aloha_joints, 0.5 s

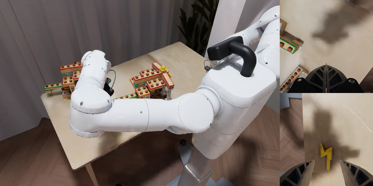R joints 36 -28 -82 -106 16 28 39, 308 -440 36, 1 -25 -97, 100 5 0, 42. L joints -36 -26 45 -102 10 -35 -62, 436 308 216, 17 0 -99, -34 94 -6, 0. Camera -238 542 957, 57 -40 -71, -58 -82 0
[-0.630, -0.461, 0.793, -1.780, 0.168, -0.603, -1.074, 0.00, 0.626, -0.482, -1.439, -1.859, 0.281, 0.490, 0.681, 0.48]

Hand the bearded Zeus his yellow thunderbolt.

[-0.630, -0.461, 0.793, -1.780, 0.168, -0.603, -1.074, 0.00, 0.538, -0.493, -1.396, -1.821, 0.296, 0.482, 0.643, 0.49]
